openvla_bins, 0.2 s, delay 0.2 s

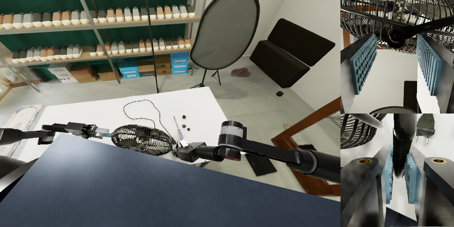R 34 200 637, -38 24 89, 83 -34 45, 10. L -336 106 624, 99 9 -7, 0 58 81, 39. Base. Head 13 54. Camera 728, 0 -58 -82

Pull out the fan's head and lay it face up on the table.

128 128 128 128 128 128 0 137 130 127 127 128 128 125 128 128 128 128 128
